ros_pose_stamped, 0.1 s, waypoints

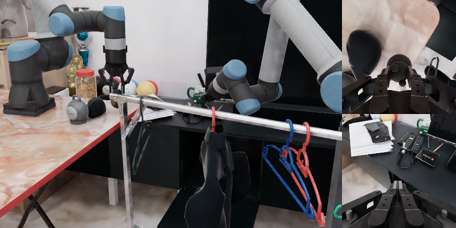R 288 -48 739, 64 45 -62, 57 -82 0, 1. L 46 250 824, 0 1 -100, 42 -91 -1, 27. Camera -1286 -336 1213, 91 26 -32, 27 -96 0
right_pose: {position: {x: 0.2885, y: -0.0481, z: 0.7392}, orientation: {x: -0.858, y: -0.271, z: -0.417, w: 0.131}}
right_gripper: {position: 0.0013}
left_pose: {position: {x: 0.0465, y: 0.2500, z: 0.8244}, orientation: {x: -0.976, y: -0.216, z: 0.000, w: 0.003}}
left_gripper: {position: 0.0275}

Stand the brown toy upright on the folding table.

right_pose: {position: {x: 0.2883, y: -0.0485, z: 0.7394}, orientation: {x: -0.858, y: -0.271, z: -0.417, w: 0.131}}
right_gripper: {position: 0.0002}
left_pose: {position: {x: 0.0465, y: 0.2499, z: 0.8196}, orientation: {x: -0.976, y: -0.218, z: 0.000, w: 0.003}}
left_gripper: {position: 0.0003}
